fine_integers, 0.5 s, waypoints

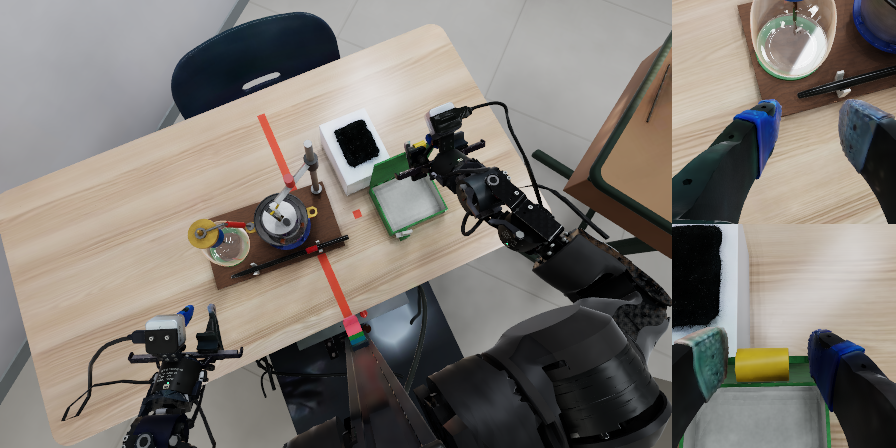R 336 -257 174, 76 -2 -65, -3 -100 0, 37. L 210 221 190, 73 -28 -62, -36 -93 0, 31. Camera 144 1 770, 18 -8 -98, -41 -91 0
33584,-25715,17374,28431,-423,13145,3734,20956,22074,19044,26455,-4972,12795,3110

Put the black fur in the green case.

34615,-24914,20200,29012,-424,11827,6286,20952,22108,19029,26457,-4861,12836,3212
